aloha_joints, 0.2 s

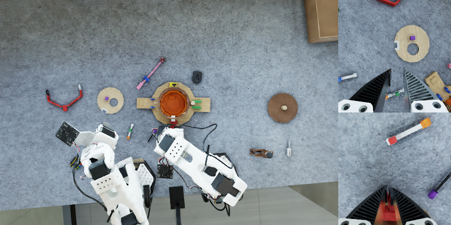R joints -50 -14 39 65 35, 98 9 25, -1 -3 -100, 12 99 -3, 0. L joints -20 -63 50 73 -57, 148 155 101, 48 14 -86, 69 -67 27, 11. Camera 156 -9 696, 1 1 -100, -10 -100 -1
[-0.342, -1.101, 0.868, 1.279, -0.990, 0.10, -0.875, -0.236, 0.689, 1.140, 0.612, 0.00]

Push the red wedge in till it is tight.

[-0.342, -1.101, 0.868, 1.279, -0.990, 0.09, -0.891, -0.271, 0.693, 1.158, 0.587, 0.00]
